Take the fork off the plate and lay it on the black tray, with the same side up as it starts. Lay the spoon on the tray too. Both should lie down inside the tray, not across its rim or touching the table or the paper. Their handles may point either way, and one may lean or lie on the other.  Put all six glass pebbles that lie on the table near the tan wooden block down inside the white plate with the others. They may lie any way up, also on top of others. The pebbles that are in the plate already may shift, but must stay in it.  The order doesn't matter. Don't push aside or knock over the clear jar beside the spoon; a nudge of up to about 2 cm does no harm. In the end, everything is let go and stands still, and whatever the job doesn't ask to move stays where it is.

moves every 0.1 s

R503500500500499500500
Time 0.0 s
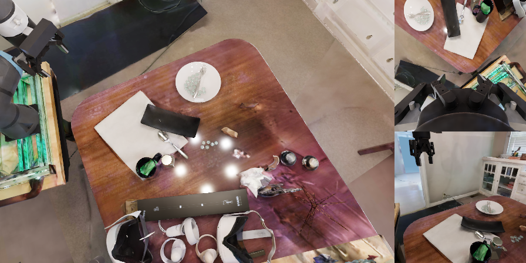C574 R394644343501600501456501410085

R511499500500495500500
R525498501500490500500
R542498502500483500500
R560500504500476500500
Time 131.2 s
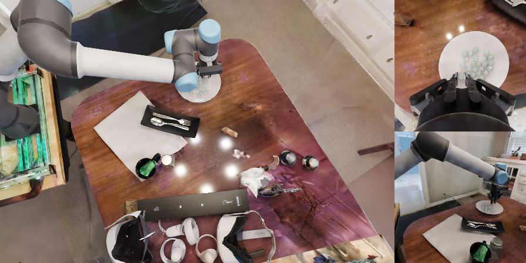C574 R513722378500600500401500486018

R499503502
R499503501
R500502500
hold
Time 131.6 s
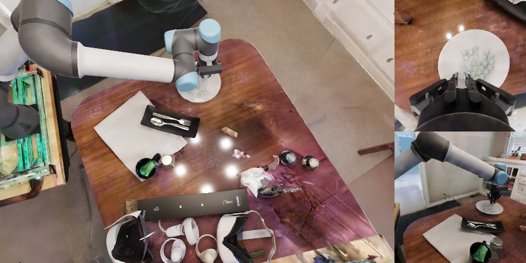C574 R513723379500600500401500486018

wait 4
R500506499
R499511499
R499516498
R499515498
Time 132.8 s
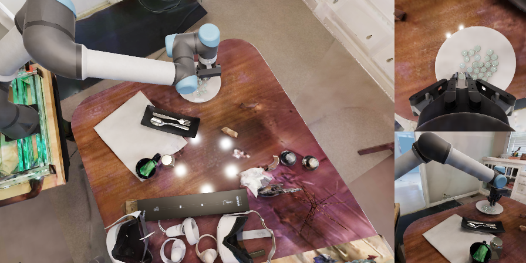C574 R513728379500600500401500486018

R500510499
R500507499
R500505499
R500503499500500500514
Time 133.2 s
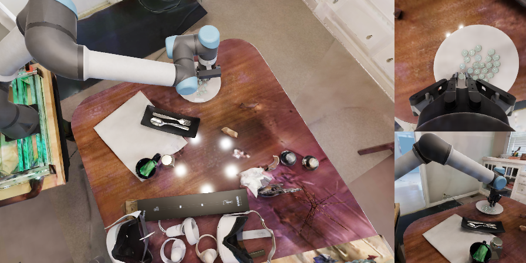C574 R513730379500600500401500486018

R500502499500500500512
R500501499500500500512
R499501499500500500512
R499501500500500500508
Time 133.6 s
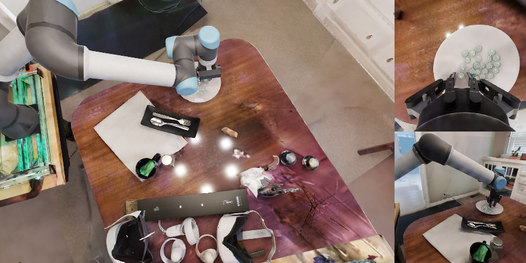C574 R513730379500600500401500486030

hold
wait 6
R500494500
R500489500
R500483500500500500540
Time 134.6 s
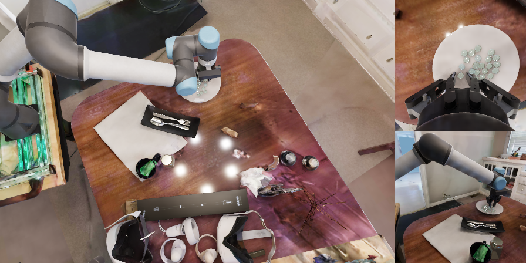C574 R512731379499600500401499486030

R501477500500500500540
R502473500500500499540
R502475500500500499540
R503479501500500499540
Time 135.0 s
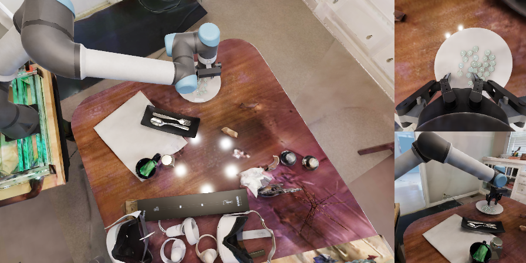C574 R512726379499600500401499486062

R503484501500500499530
R503488501500500499516
R503491500500500499515
R503492500500500499505
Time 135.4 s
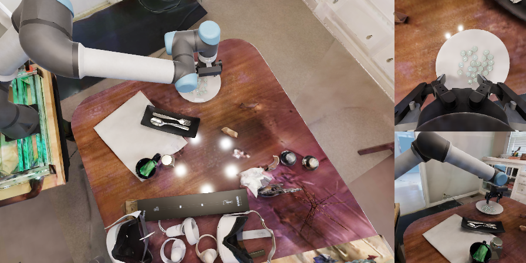C574 R512725379499600500401499486085

R503493500
R502495500
R502497500
hold
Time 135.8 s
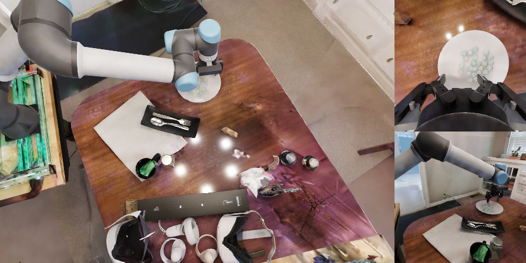C574 R512723379500600500401500486085

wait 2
R499502500
R499502500
R499502500
R499502500
R499502500
R499502500
R490481497
R471442492
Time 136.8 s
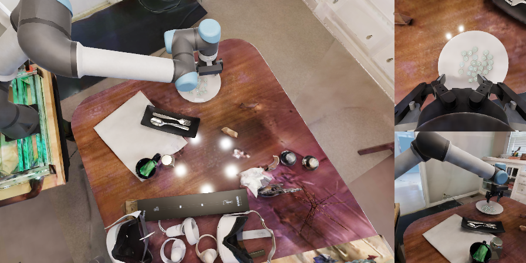C574 R512722379500600500401500486085

R460422488
R464430489
R474448491
R485469494
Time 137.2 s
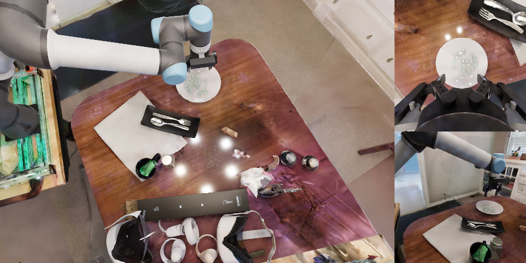C574 R504706376499600500401499486085

R493484497
R497491498
R499495498
R500497498
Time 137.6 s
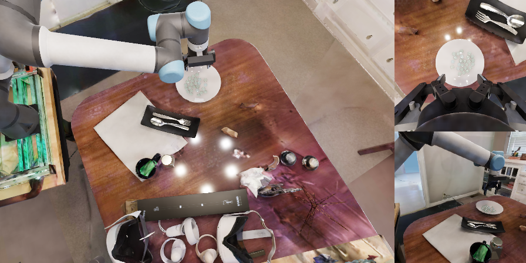C574 R502703376499600500401499486085

R500498499
hold
hold
hold
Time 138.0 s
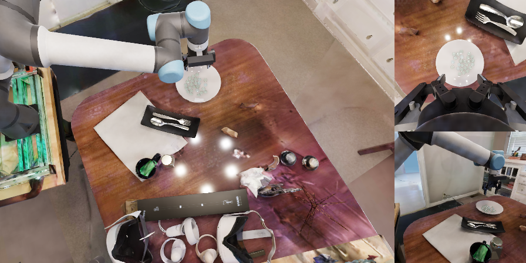C574 R502703376500600500401500486085

hold
hold
hold
hold
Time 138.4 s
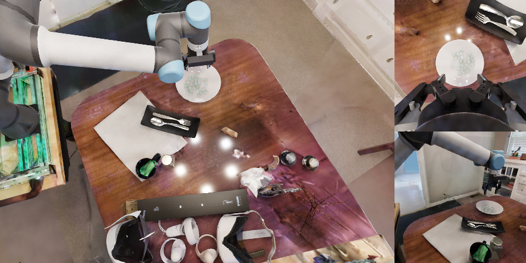C574 R502703376500600500401500486085

hold
hold
hold
hold
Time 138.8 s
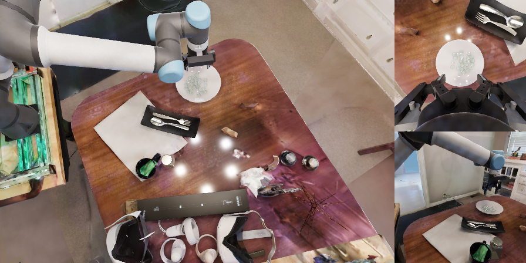C574 R502703376500600500401500486085

hold
hold
hold
hold
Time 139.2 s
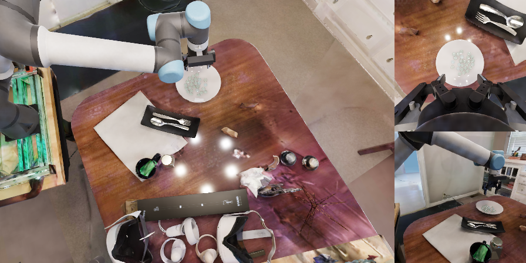C574 R502703376500600500401500486085

done
